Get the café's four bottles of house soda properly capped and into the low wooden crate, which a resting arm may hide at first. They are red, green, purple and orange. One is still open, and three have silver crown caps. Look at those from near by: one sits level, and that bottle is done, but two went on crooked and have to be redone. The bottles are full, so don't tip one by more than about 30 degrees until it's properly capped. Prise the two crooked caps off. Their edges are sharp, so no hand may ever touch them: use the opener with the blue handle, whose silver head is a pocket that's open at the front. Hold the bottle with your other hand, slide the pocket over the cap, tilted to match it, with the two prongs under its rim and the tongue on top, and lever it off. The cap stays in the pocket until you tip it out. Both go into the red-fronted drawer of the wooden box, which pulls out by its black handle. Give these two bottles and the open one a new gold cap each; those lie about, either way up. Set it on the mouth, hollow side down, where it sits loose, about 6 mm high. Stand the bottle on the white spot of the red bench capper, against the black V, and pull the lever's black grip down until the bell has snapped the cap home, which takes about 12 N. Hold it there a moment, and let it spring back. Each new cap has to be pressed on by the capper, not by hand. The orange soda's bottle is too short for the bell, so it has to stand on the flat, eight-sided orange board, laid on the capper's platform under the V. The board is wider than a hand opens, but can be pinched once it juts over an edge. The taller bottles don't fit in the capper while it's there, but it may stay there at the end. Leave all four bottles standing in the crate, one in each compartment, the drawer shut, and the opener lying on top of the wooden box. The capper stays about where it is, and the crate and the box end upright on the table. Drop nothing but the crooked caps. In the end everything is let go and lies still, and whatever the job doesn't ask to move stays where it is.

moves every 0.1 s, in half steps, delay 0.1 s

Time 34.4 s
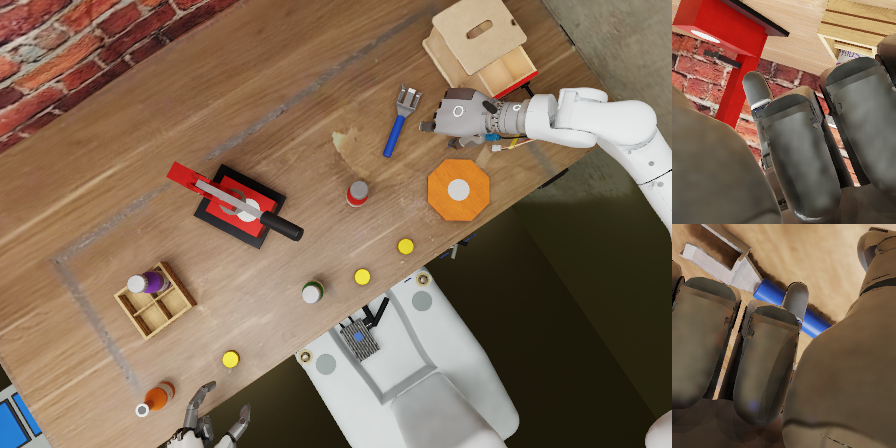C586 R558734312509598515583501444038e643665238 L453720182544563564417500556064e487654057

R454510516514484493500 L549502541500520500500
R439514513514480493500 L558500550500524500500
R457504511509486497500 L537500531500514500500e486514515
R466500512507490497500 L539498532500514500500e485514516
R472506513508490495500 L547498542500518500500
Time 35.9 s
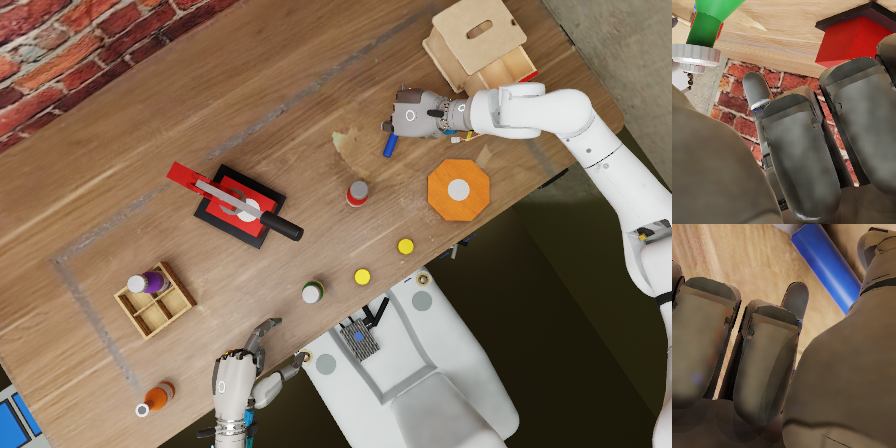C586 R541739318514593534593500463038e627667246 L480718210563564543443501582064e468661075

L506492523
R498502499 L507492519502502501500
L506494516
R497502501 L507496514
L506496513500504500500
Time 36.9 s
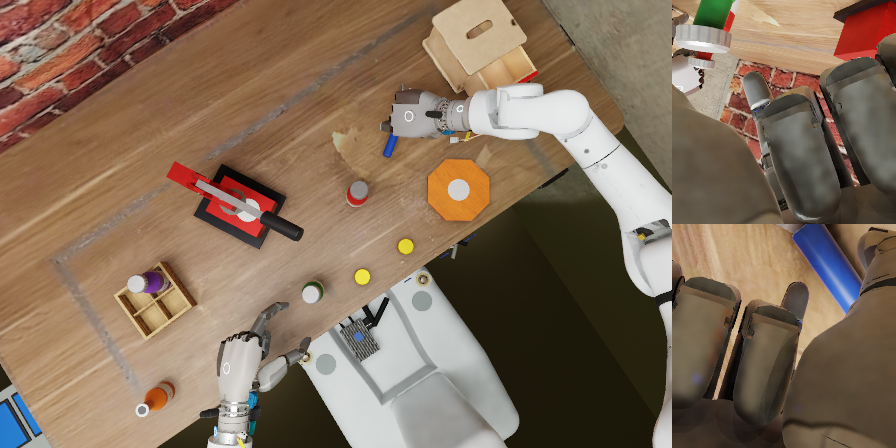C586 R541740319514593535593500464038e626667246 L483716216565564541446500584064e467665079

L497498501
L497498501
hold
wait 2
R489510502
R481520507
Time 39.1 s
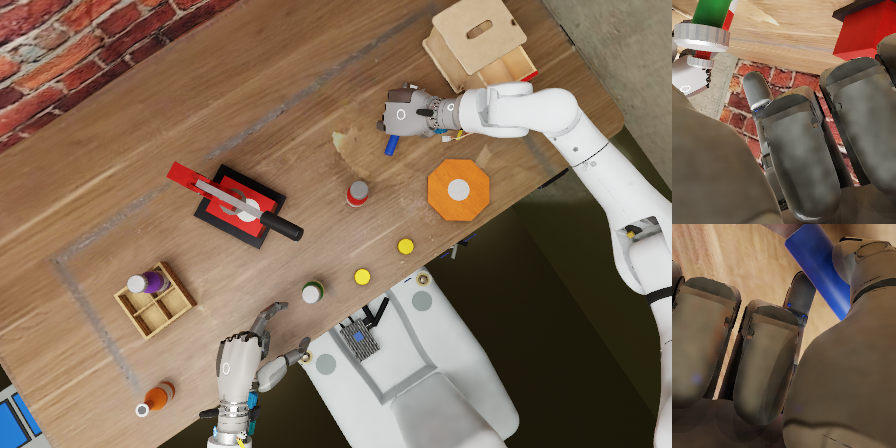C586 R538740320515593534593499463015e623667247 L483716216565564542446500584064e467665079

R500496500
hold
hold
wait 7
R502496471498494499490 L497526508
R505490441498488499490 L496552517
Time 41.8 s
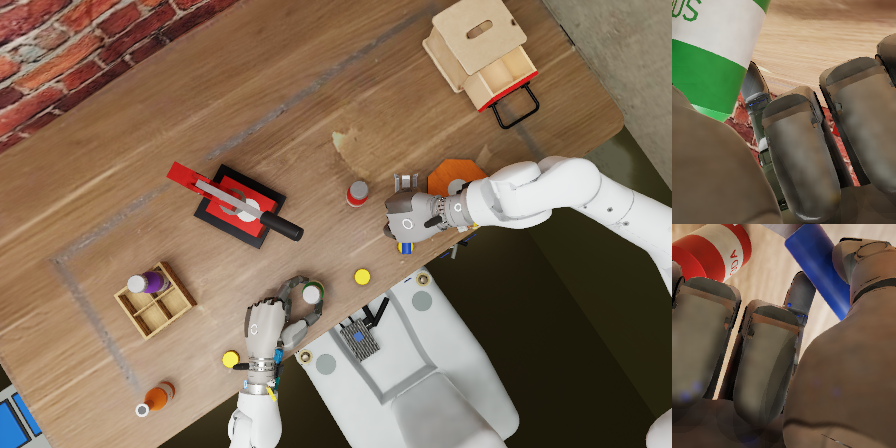C586 R539729265510594532600490499015e642666238 L490739229564565542445500584041e474686093

R493486426497490498490 L502500501501500498462
R490486427497490498490
R488484426498490496490
R488484426497490498490e499498502
R484482425498490499490e495502504
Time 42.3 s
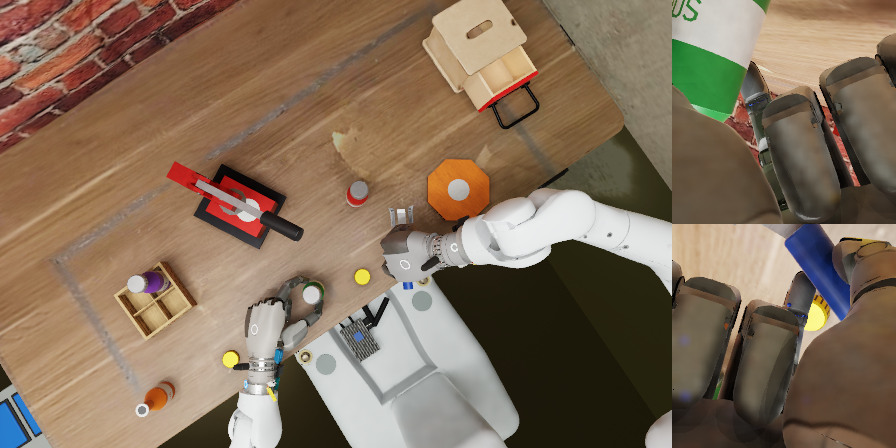C586 R537725247509595531599488507015e643666237 L491739229564564542445500584041e474686093

R483482430499490497490
R480480428498490499490
R477478428497492501490
R477476428497492501490
R478478427497492501490
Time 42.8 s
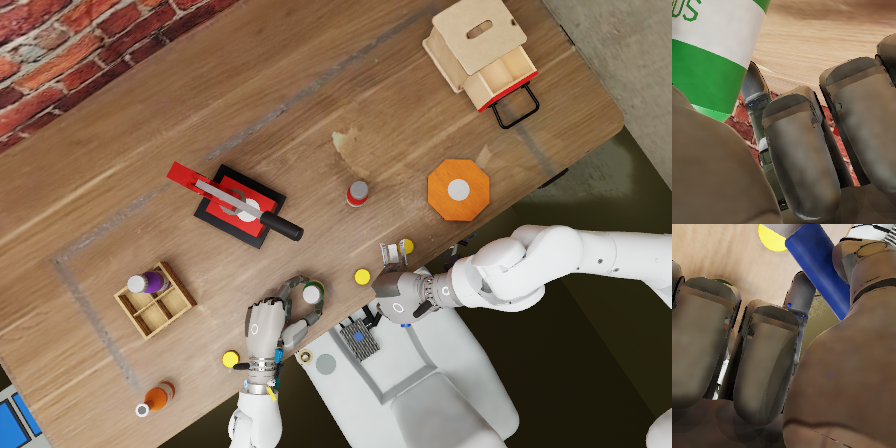C586 R533721230509595531598486515015e640669238 L491739229564564542445500584041e474686093

R474478429499492502490
R473478428498490499490e462506518
R470476428498490499490e457500527
R466476435500490500490
R461478435500490500490
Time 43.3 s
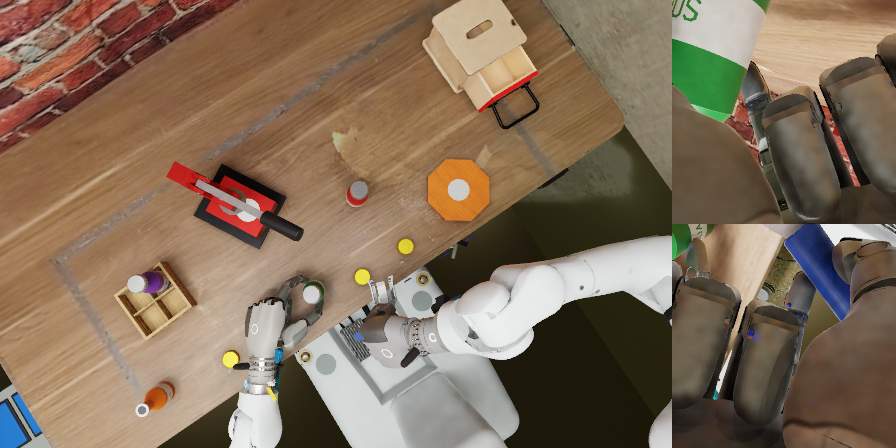C586 R528716213509595530596485521015e631672240 L491739229564564542445500584041e474686093

R458480435497490501490e430506524
R444484447497488501490e419492533
R433488467498486499490
R432492476499488497490
R458494485500492500490e445476526
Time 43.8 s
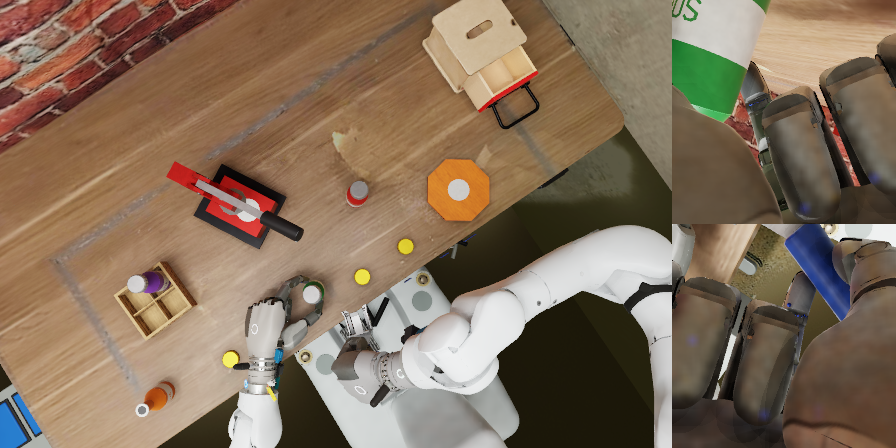C586 R516713200507596528594484530015e614674245 L491739229564564542445500584041e474686093

R466498494500494500490e463462531
R466504512501496498490
R464504512501496498490
R470502507e468468520
R475500503500496500490e475462524
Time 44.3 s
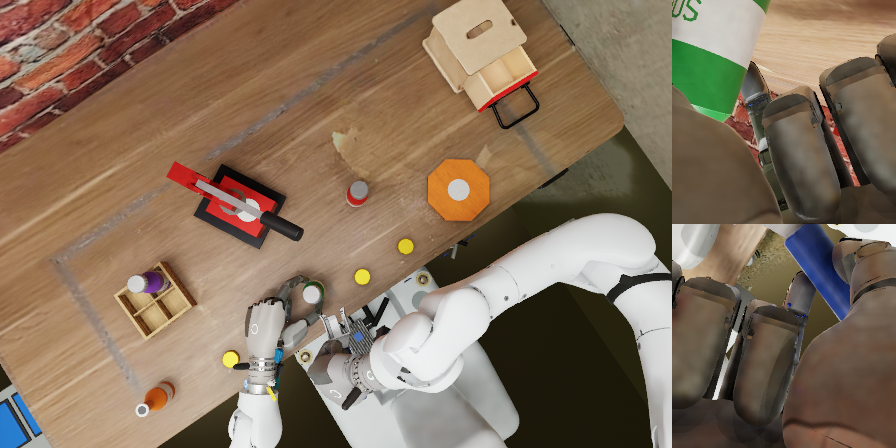C586 R508713199507596528592483535015e603669249 L491739229564564542445500584041e474686093

R479500510
R482502510501498498490
R483502504
R482502503500496500490e482474512
R483502501e483470515
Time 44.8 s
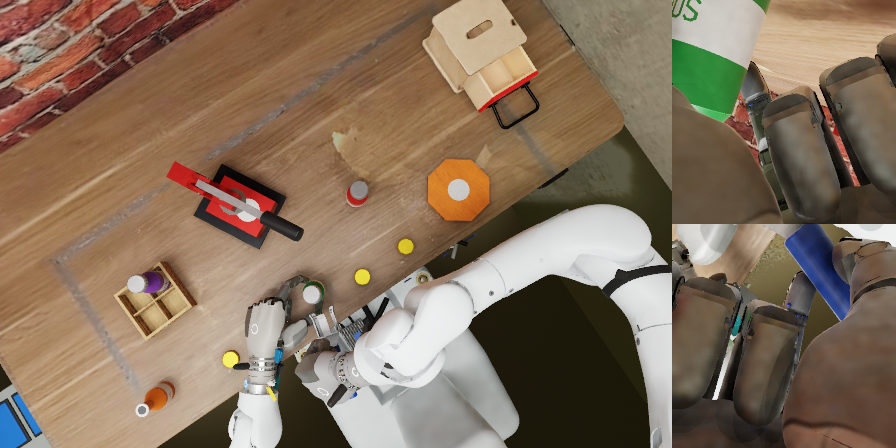C586 R503714200507596527591483537015e599665252 L491739229564564542445500584041e474686093

R490500508
R494500506
hold
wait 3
R498502506
R499502513500498500490
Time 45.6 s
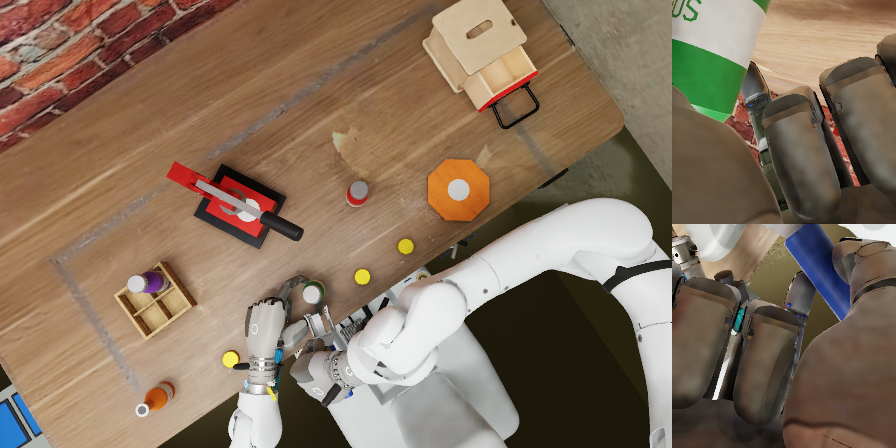C586 R502714201506596528591483538015e597661254 L491739229564564542445500584041e474686093

R499502513
R497502515498498499490
R497502515e498478511
R497500515501498498490e498478511
R500500514
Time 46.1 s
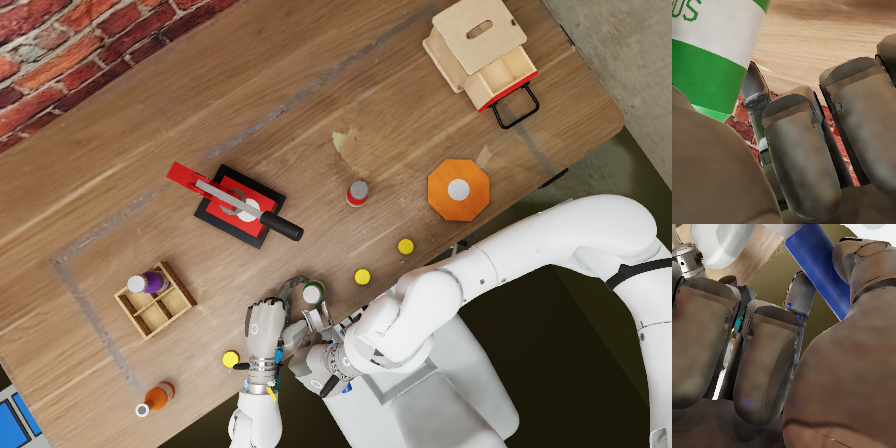C586 R501714203506596527590483540015e597659255 L491739229564564542445500584041e474686093

R498502511
R496504509
R496504509
R497504508
R498506506
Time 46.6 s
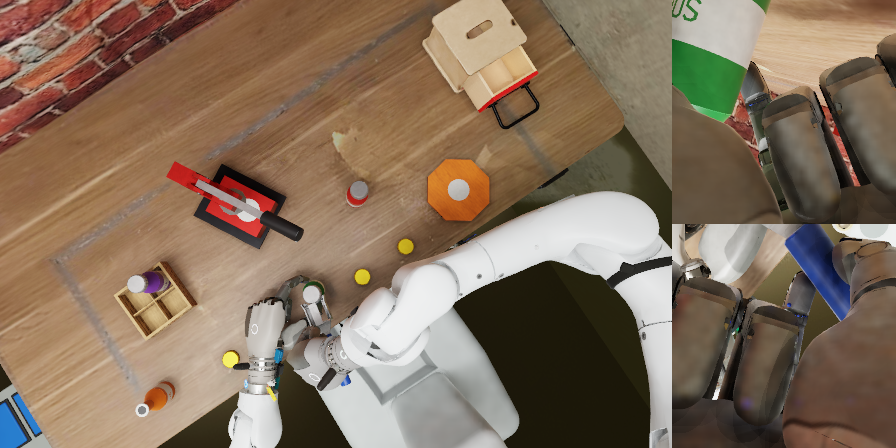C586 R501715206507596528590482540015e596657256 L491739229564564542445500584041e474686093

R500508507
R500510507
R498508511
R496508514
R497508515
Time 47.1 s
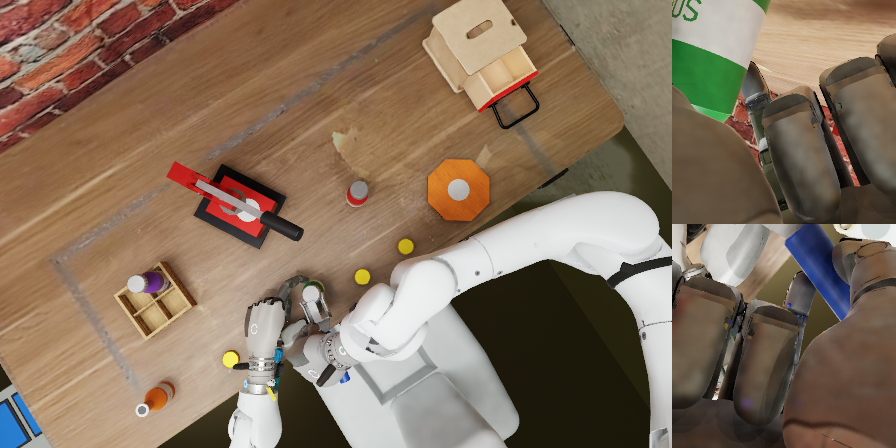C586 R500716207506596527589483541015e596657256 L490739229564564542445500584041e474686093

R496506517
R494504520
R494504520
R494504525
R493506529 L506500499
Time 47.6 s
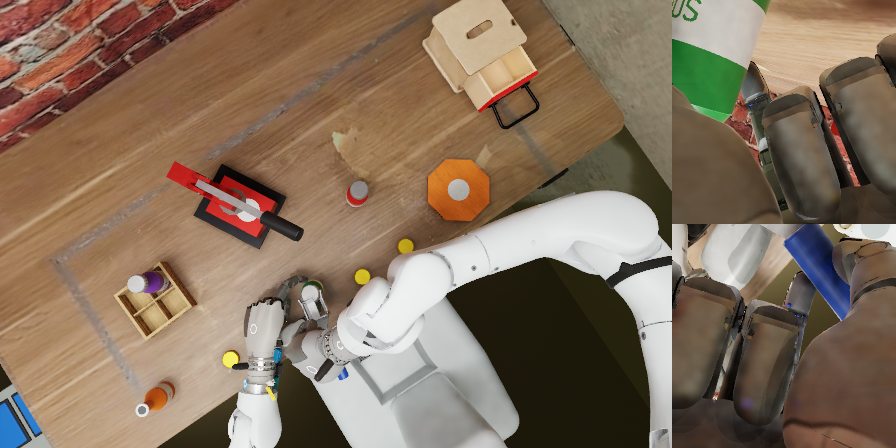C586 R499717208506596527589483542015e596657256 L490739230564564542445500583041e474686093

R494504525 L506500499
R493504522 L506500499
R492504523 L506500499
R494502520 L506500499
R494502520 L506500499
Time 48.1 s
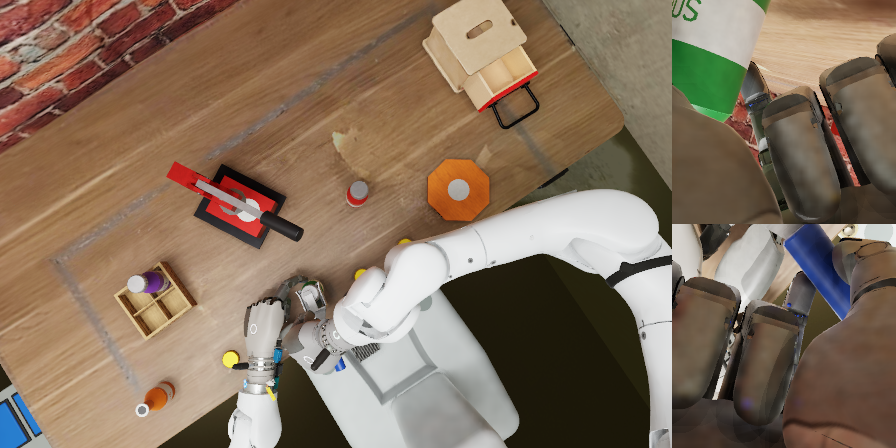C586 R498717212506596527589483542015e595656256 L490739230564564542445500583041e474686093

R494502520 L504500498
R495502518 L504500498
R498502511
R500500504
R500500504
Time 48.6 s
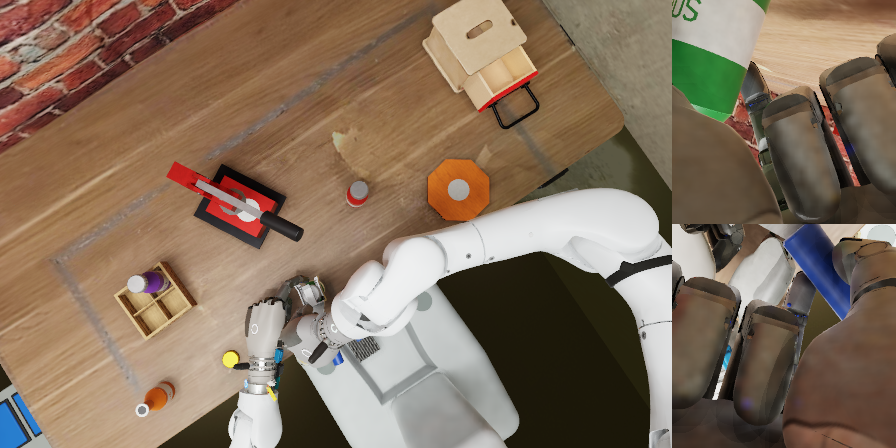C586 R498718214506596527590482541015e595656256 L491739229564564542445500584041e474686093

R500500504
R500500504
R500500504
R498500503
R498500503
R500500504
R500500504
R498500503
R498500503
R500500504
R500500504
R498500503
R498500503
R500500504
R500500504
R498500503
R498500503
R500500504
R500500504
R498500503
R498500503
R493500500500512500490
R488498497499522497490
R488492497490520494490
R488486500484514492490
R491484503478510493490
R491480503475508494490
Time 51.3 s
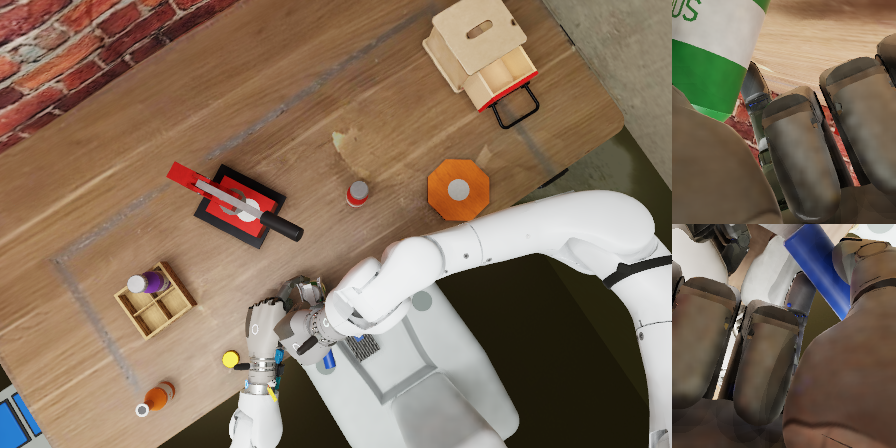C586 R495716214514597518593481530015e594657256 L491739229564564542445500584041e474686093

R492480505475506494490
R493482507478504493490
R493482507478504493490
R491482506480506494490
R492482509480506494490
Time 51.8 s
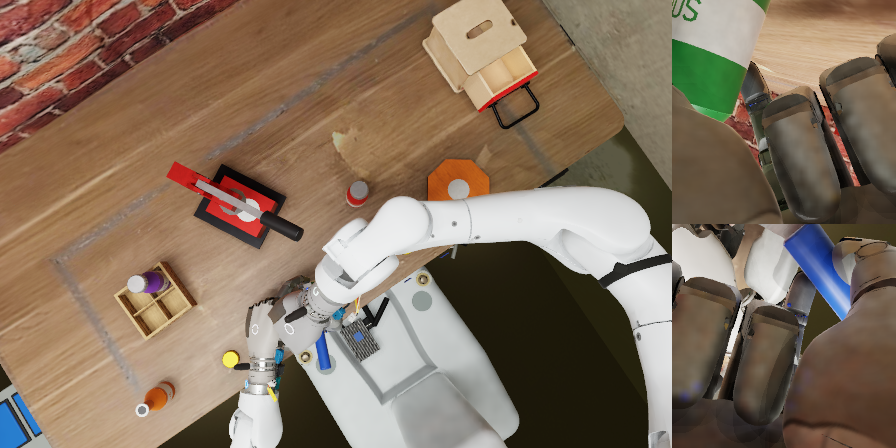C586 R494712214521598498593481530015e592655256 L491739229564564542445500584041e474686093

R492480509479504496490
R494482506488502497490
R495482504
R500490493516496505490
R502498489530494510490
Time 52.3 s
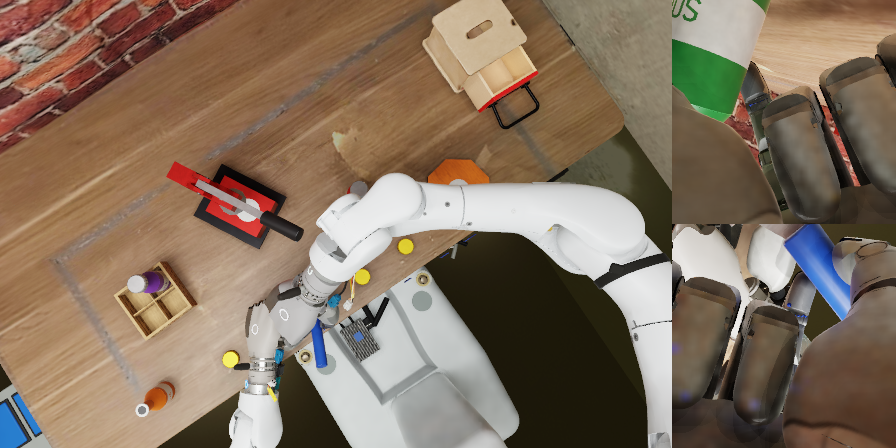C586 R494709216524597489594480529015e590655256 L491739229564564542445500584041e474686093

R507502485535492513490
R509506487535492513490
R510508488534490510490
R511510486534490510490
R509510489534490510490
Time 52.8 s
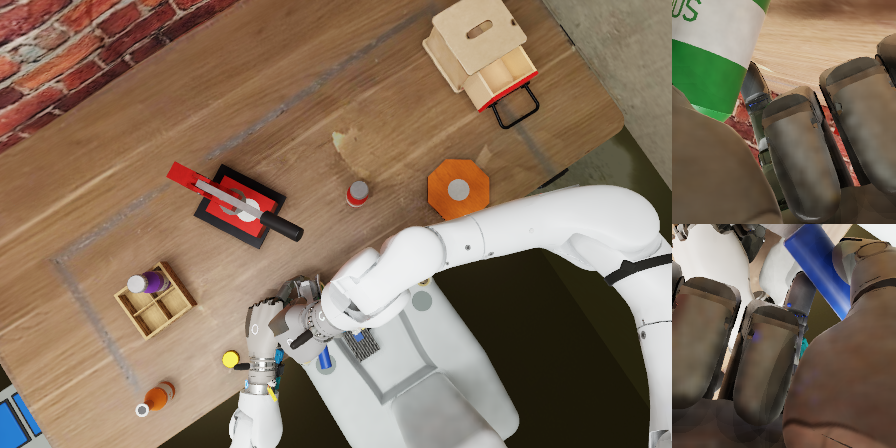C586 R494710215514597520594481529015e593654257 L491739229564564542445500584041e474686093

R509508489534490510490
R511504490534492510490e497488505
R511500490534492510490e494482506
R508498495521494504490
R504498493507496500490
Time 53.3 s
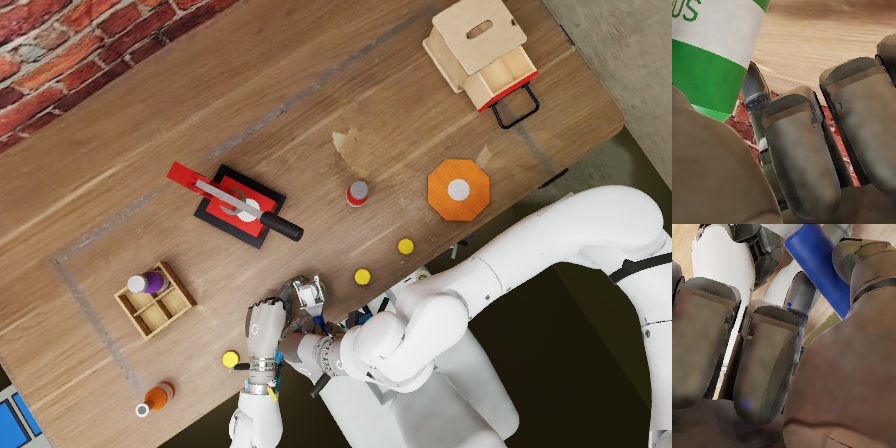C586 R496712215504588548594480528015e594653257 L491739229564564542445500584041e474686093

R500500496
R500500496
R500500496
R500500496
R500500496
R500500496
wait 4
R520486517498514503490 L500498500500500500528
R538472537496530507490 L500500500500500500528
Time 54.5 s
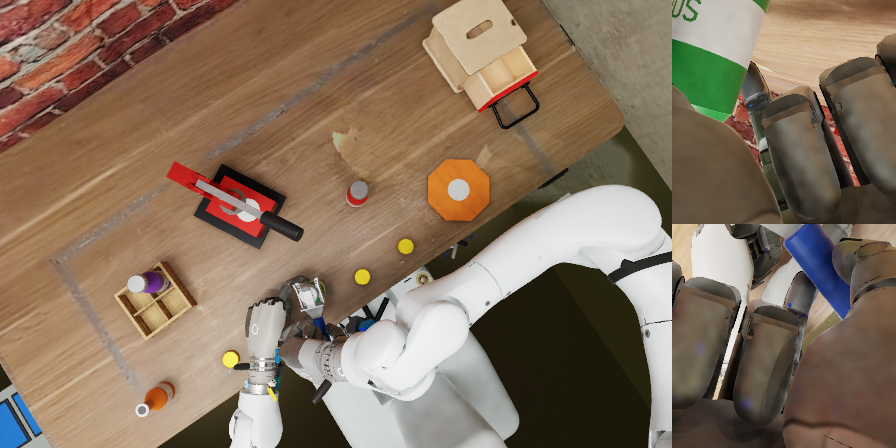C586 R497711215504587550594480528015e594652258 L491739229564564542445500584041e474686093

R533478533497524505490 L500500500500500500522
R536480533497524505490e557480508 L478492486
R543472537496532507490e567472507 L458488473
R533478533498524506490 L460494477
R534480536500522504490 L465480477
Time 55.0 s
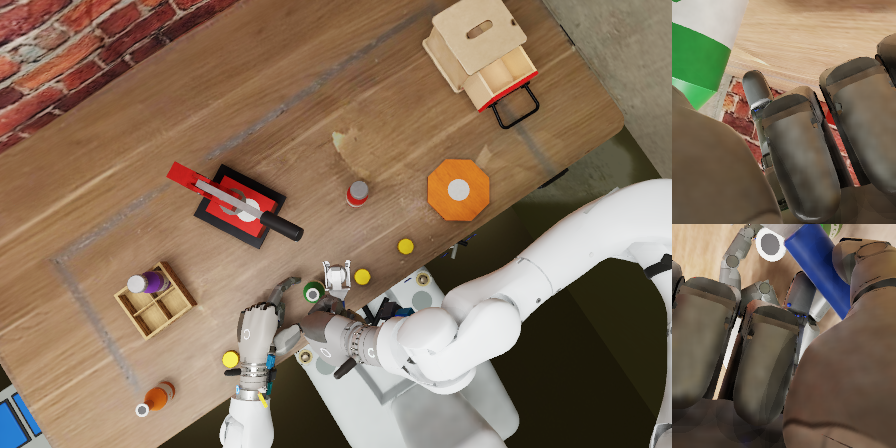C586 R505705223511589545599486505015e608649259 L486737227564564542446500584063e472683091

R540474545497530508490 L462462473
R533480538497524505490 L468466479
R533488538498520503490e550474496 L498458496
R536488544497524505490e556468494 L521442509498502499500
R542486556498528506490 L528428516500504500500
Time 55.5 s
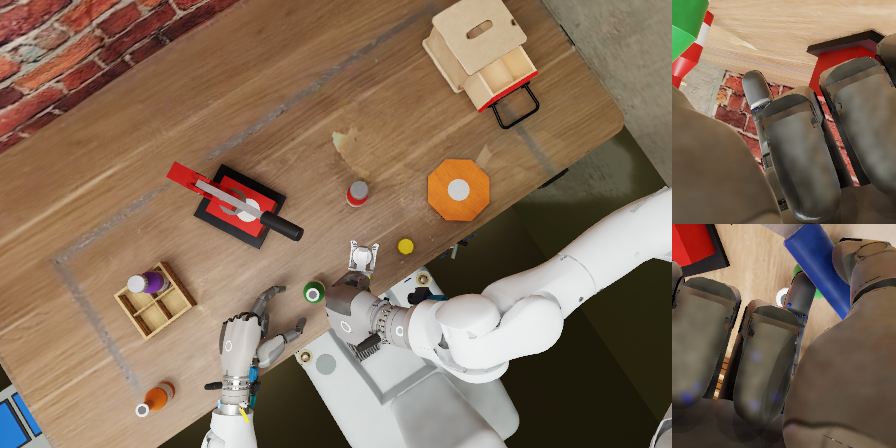C586 R513700232515590540598490485015e620645258 L481729224564564542445501584063e468677088

R542490560500526504490 L528432523501506503500
R543494563500524504490 L531440529501506503500
R543496566497526505490 L532438535
R530500543498518503490 L521458523502504501500
R528502544499516502490 L522472533501508503500
